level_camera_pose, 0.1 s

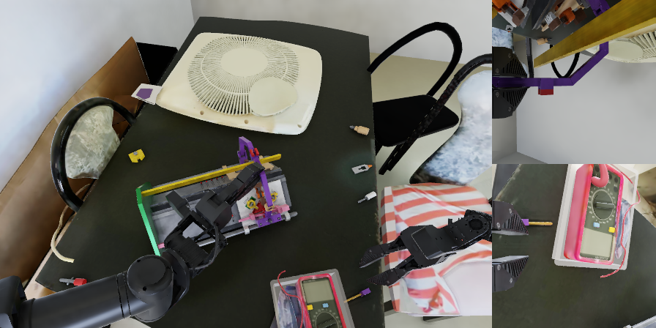R 297 691 174, -54 83 -16, -30 -1 95, 28. L 27 555 373, 66 -1 75, 0 -100 -1, 12. Camera 750, 0 82 58, 100 0 0
R574673293446583484470499595028 L507639343566499575500400499012

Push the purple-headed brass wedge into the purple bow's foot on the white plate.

R576674290450585483468499595028 L507639343566499575500400499000
